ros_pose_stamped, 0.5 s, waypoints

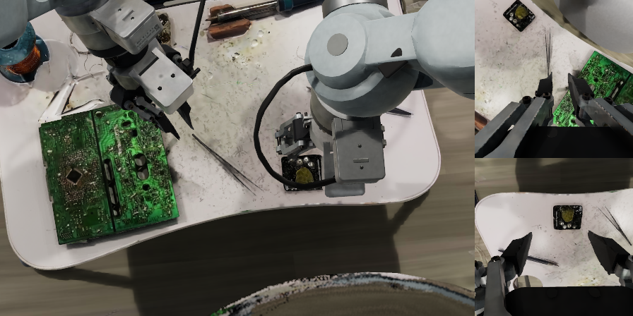R 352 -109 87, -1 0 -100, 4 100 0, 72. L 404 64 89, -35 -30 -88, -65 76 0, 19. Camera 118 25 974, 26 -3 -96, -10 -99 0
right_pose: {position: {x: 0.3518, y: -0.1091, z: 0.0865}, orientation: {x: -0.020, y: -1.000, z: 0.001, w: 0.004}}
right_gripper: {position: 0.0716}
left_pose: {position: {x: 0.4040, y: 0.0643, z: 0.0889}, orientation: {x: 0.336, y: -0.911, z: 0.083, w: 0.225}}
left_gripper: {position: 0.0191}

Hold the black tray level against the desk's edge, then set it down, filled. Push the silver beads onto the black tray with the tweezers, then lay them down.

finished: true
